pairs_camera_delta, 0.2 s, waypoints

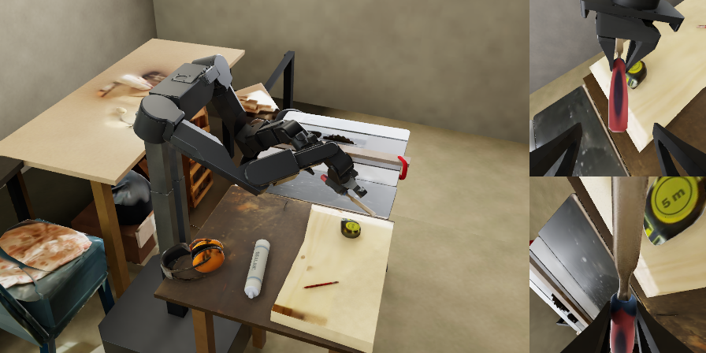R 277 49 1865, 18 52 83, -72 64 -25, 23. L 198 -35 1912, 61 79 -9, -76 54 -36, 69. Camera 1262, 0 -83 -56

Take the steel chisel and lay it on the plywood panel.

R: grip=-23 | L: position x=+6 y=+10 z=-2 rotation rx=-0.7 ry=+0.4 rz=+0.0 grip=+1
